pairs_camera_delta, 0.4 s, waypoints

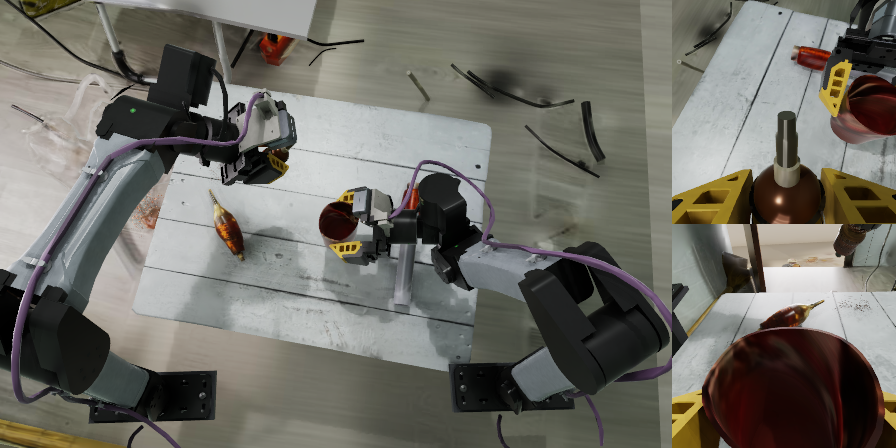R 4 3 796, -97 -1 24, 9 -95 31, 65. L -86 -106 722, 71 8 70, 16 95 -27, 33. Camera 874, 1 -27 -96

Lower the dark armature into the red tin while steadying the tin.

R: position x=-26 y=-18 z=+15 rotation rx=+3.6 ry=-1.0 rz=+2.4 grip=-41 | L: position x=+22 y=+13 z=-77 rotation rx=+2.3 ry=+20.8 rz=+0.2 grip=-33
